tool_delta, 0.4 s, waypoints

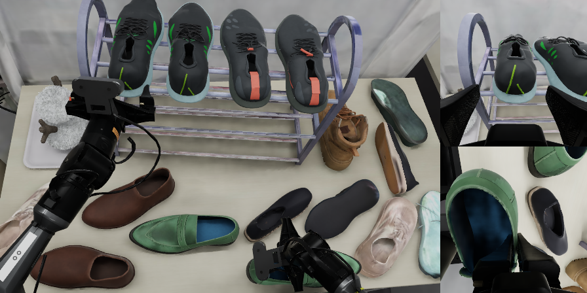R 237 918 162, 1 98 18, -13 -17 98, 6. L -148 632 429, 6 36 93, 100 -1 -5, 99. Camera 1046, 8 90 44, 100 -9 0

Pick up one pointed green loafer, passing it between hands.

R502506481498501499494 L500500500500500500501
